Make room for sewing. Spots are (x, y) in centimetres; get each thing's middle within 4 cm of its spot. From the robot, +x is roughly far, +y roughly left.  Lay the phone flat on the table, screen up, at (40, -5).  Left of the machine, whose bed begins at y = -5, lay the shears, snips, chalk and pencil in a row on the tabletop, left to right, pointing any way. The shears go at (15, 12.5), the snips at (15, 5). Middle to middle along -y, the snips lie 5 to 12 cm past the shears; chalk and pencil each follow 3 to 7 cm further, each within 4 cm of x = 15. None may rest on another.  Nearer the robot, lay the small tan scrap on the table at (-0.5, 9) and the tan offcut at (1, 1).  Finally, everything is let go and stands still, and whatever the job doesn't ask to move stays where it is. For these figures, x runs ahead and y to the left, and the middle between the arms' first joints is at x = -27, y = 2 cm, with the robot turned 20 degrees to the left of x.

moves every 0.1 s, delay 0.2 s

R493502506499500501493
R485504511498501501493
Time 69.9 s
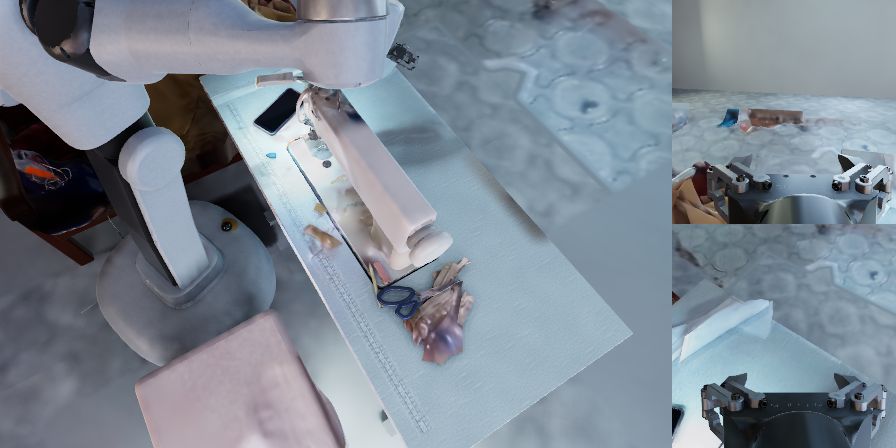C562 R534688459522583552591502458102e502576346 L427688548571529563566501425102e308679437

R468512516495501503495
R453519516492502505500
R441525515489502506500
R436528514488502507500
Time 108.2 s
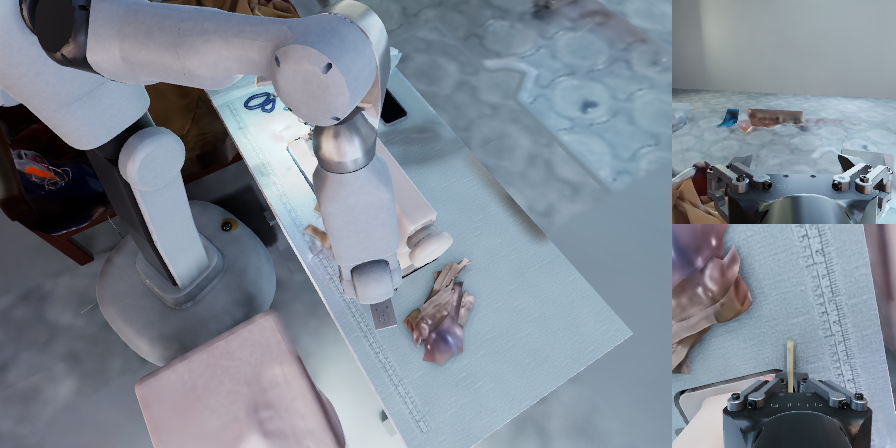C562 R523737332510597524403515481009e499578336 L427688548571529563566501425102e308679437

R502500499
R502500499
R502500499
R502500499
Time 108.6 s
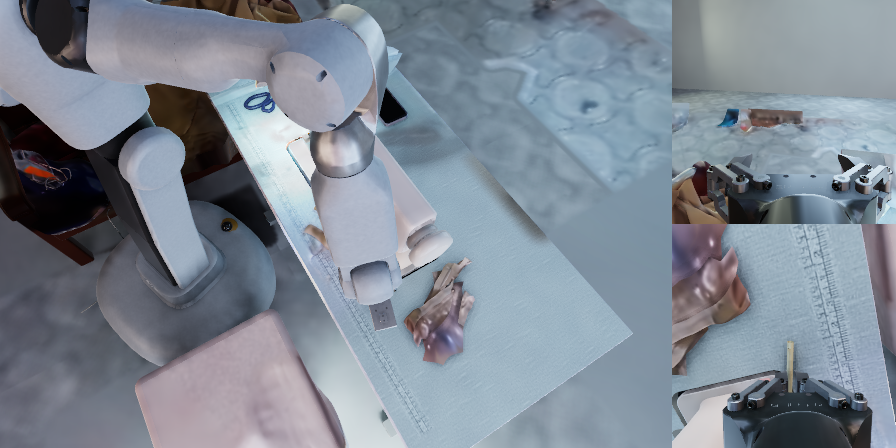C562 R522737331510597523403515481009e498578334 L427688548571529563566501425102e308679437

R502500499
R502500499
R502500499499500499491
R502500499499500499491
R501500500500500500495
R501500500500500500495
R501500500500500500495
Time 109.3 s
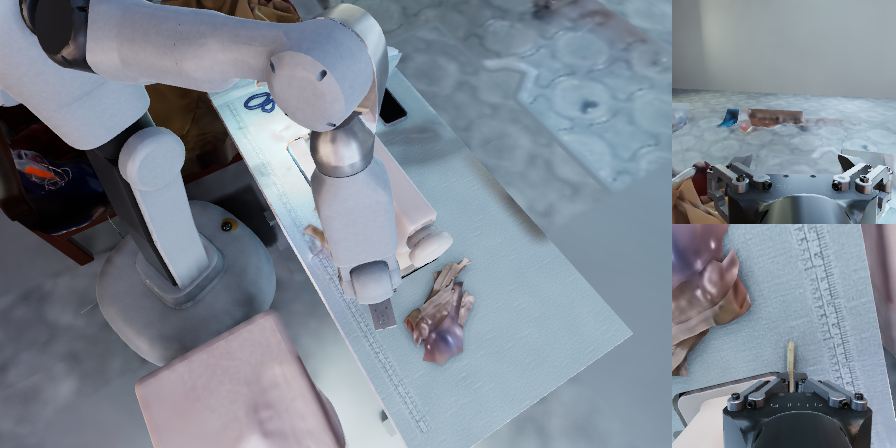C562 R522737331511597523403515481006e498578334 L427688548571529563566501425102e308679437

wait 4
R499491501499501499495
R497482501
R483476514497504500495
R471474527496508500495
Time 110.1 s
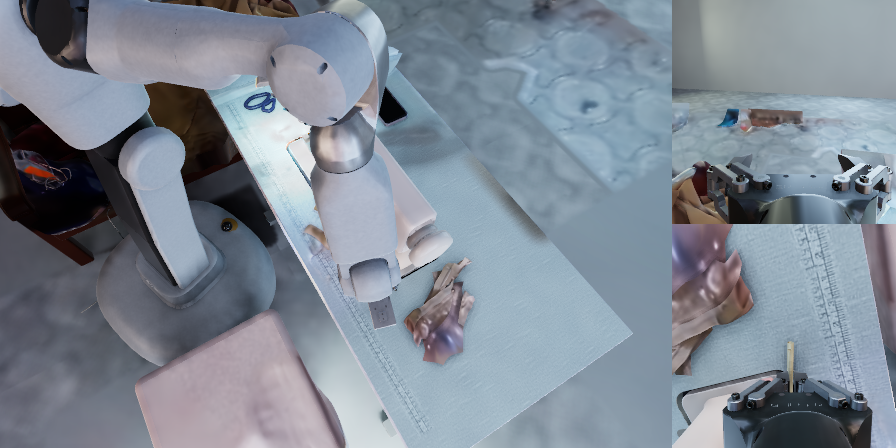C562 R523735331512597522403516482006e498575336 L427688548571529563566501425102e308679437

R458479546496510500495e497467526
R453485551496511500495e496474520
R450490560497512500495
R452492559497512499495
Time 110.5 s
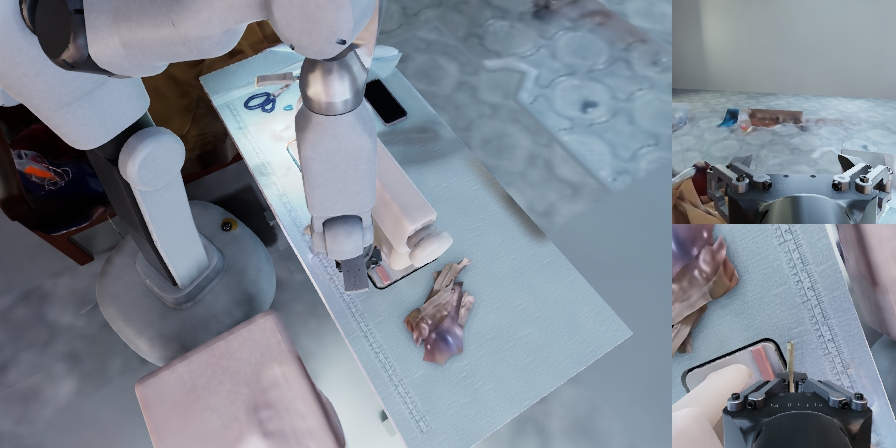C562 R513727342517598513402518493006e498565346 L427688548571529563566501425102e308679437

R450495561498512499495
R451498560498512499495e506523489
R450500561499511499495e509545479
R449502560499511498495
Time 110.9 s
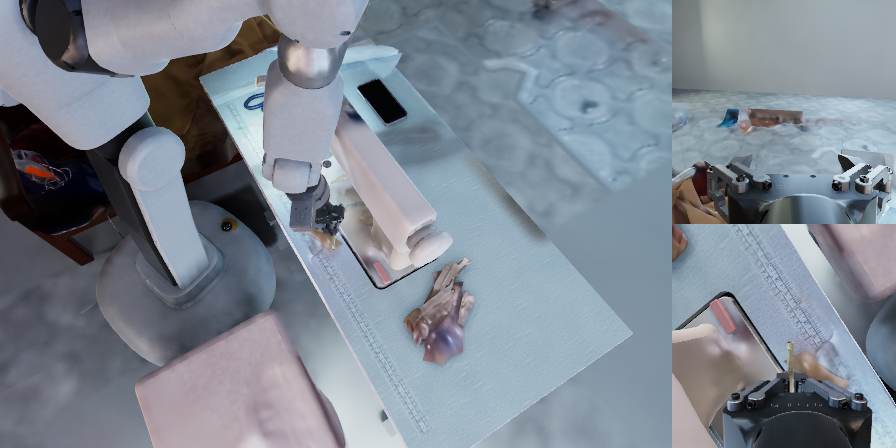C562 R497724363523597503403522511006e498565346 L427688548571529563566501425102e308679437

R449503559500512498495
R449502559500514497495e531565570
R444502561499514495495e534555626
R435504567499512496495e519555646
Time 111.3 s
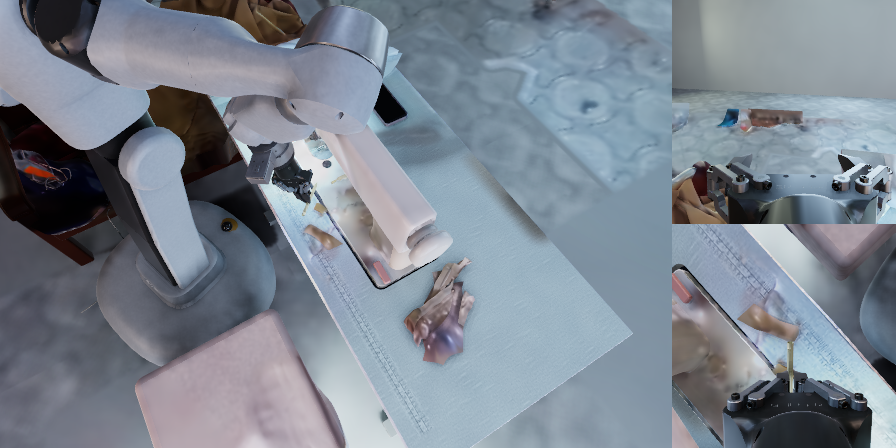C562 R483724384528596496408528527006e502587344 L427688548571529563566501425102e308679437

R437505563500509498495
R455502559501511495495
R463501561502513494495e471519594
R469501564502514494495e464504589
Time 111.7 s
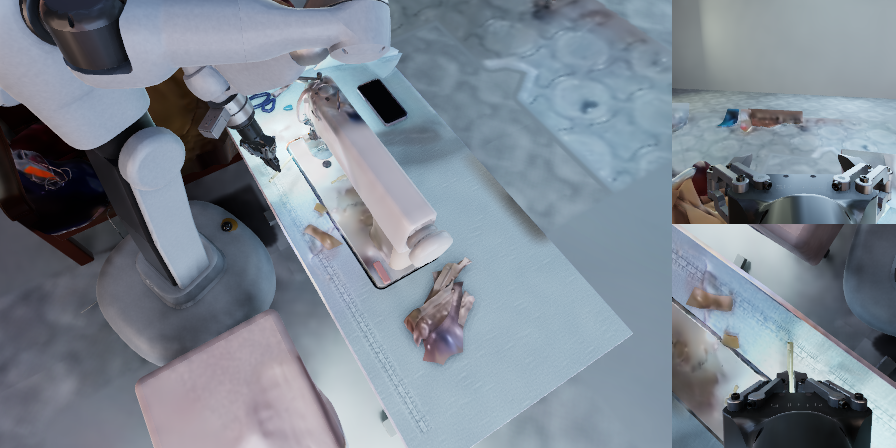C562 R463724407534593488418536545006e507604389 L427688548571529563566501425102e308679437

R491500567504515494495
R503502565506518495495
R521506551506519497495e490484520
R531510542507519498495e495476513
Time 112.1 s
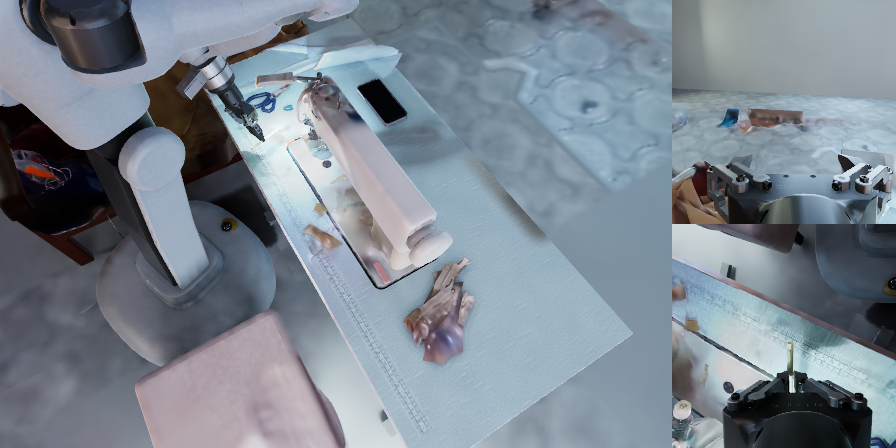C562 R454724431538591483433540562006e497608417 L427688548571529563566501425102e308679437

R544512532507515497494
R539517521505513499494
R529522508502509500494e499495502
R519524503502506500494e494495510
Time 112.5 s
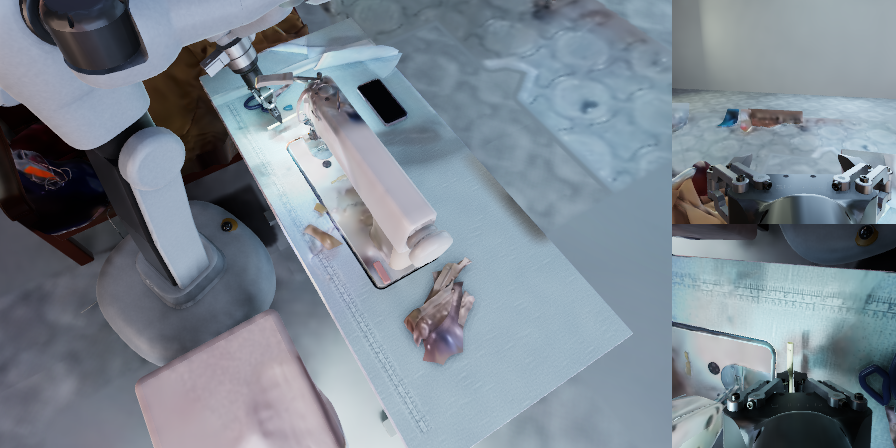C562 R465728447535592483450534580006e496604420 L427688548571529563566501425102e308679437

R514518501
R509514498
R502509497
R500505497e497500505
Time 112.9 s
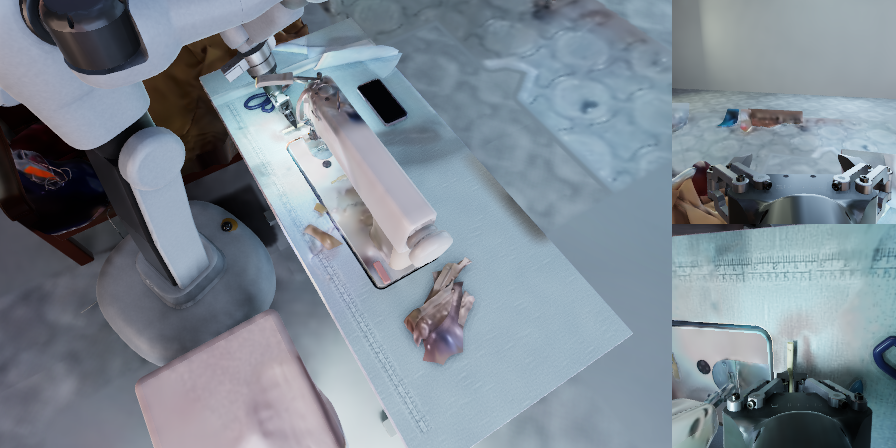C562 R473736449534593483456531584006e495603420 L427688548571529563566501425102e308679437

R499502499e497498505
hold
hold
hold
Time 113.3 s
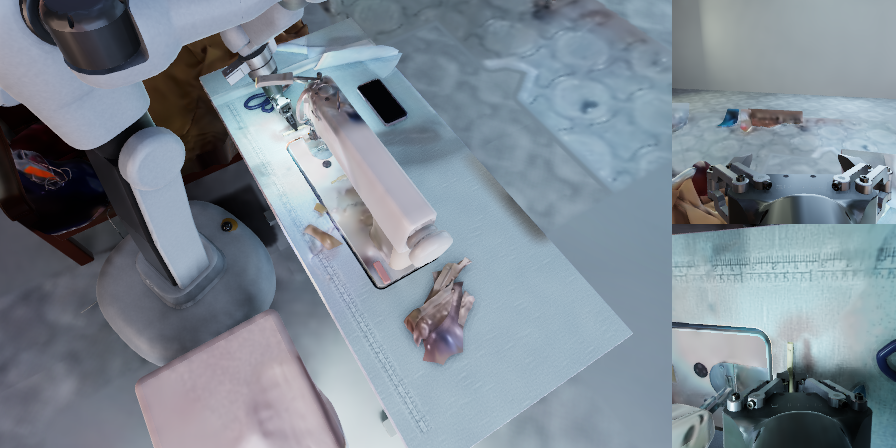C562 R473737449534593483456531584006e495603421 L427688548571529563566501425102e308679437

R500500499500500500514
R500499499500500500505
R500498499500500500509
R499498500500500500505
R496489500e497489505
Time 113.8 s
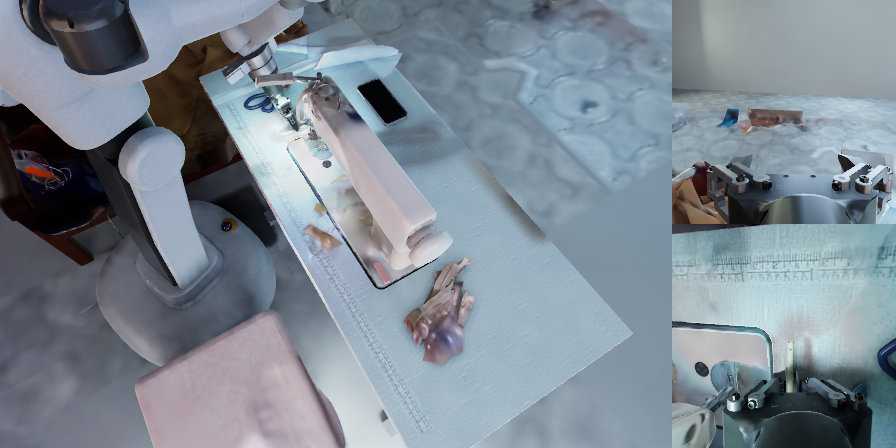C562 R473737449534593483456532584013e495603421 L427688548571529563566501425102e308679437

R493481500499499500500e497482506
R479472494497496500500
R465469485495493500500
R453474472493490501500
